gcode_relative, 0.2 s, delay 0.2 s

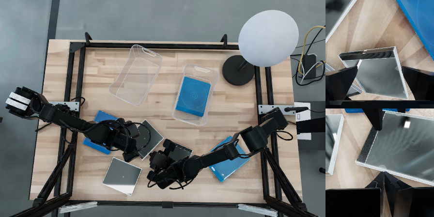R -164 74 10, 32 68 -66, 90 -43 0, 0. L -104 162 34, -4 -37 -93, 87 44 -21, 80. Camera -146 25 1012, 20 0 -98, 2 -100 0

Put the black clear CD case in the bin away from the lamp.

T1 G91 G1 X-0.1 Y-0.1 Z0.4
T2 G91 G1 X0.2 Y-2.9 Z2.3 A-3.8 B-3.1 C5.2 S79.8
